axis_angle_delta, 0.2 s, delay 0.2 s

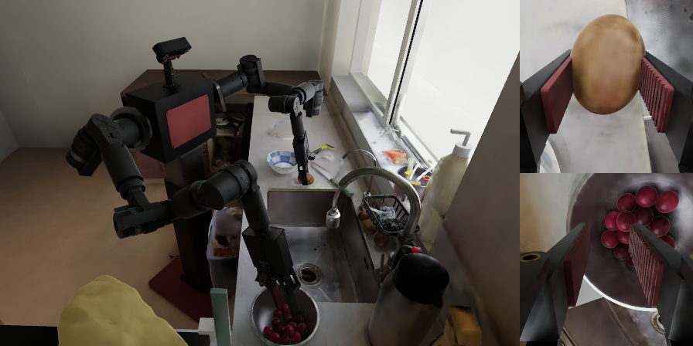R 732 -422 129, 34 -2 -94, -94 0 -34, 31. L 471 198 38, 12 19 -97, 38 -92 -13, 43. Camera 929 -826 824, -46 68 -57, 83 56 0

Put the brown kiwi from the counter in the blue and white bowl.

right position: 0.0 0.0 0.0; rotation: 0.36 -0.86 -0.36 0.1; gripper: 3.4
left position: -0.2 -0.6 2.2; rotation: -0.84 -0.31 -0.44 0.3; gripper: 3.9
